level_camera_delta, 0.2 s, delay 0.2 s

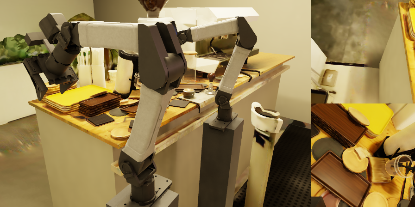R -5 307 1170, -61 68 41, 13 -42 90, 38. L -320 248 735, -63 64 44, 56 0 83, 74. Camera 481, 0 36 93, 100 0 0

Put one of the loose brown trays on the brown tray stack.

R487546475528477476501
